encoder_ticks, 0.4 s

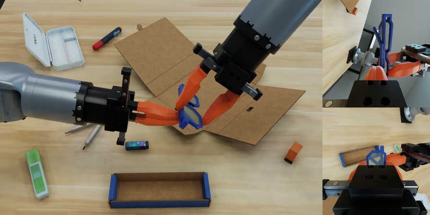R joints 42 116 -106 69 37 -128, 224 -14 215, -28 55 -79, 19 83 52, 37. L joints -32 111 -29 -65 -59 -94, 226 17 198, -5 -99 -14, 33 -15 93, 0. Camera -62 19 521, 69 4 -72, 4 -100 -1
2524,3364,843,2830,2463,588,37,1689,3315,1715,1311,1373,975,0

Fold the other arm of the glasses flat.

2525,3364,843,2830,2464,588,0,1714,3310,1732,1306,1350,989,0
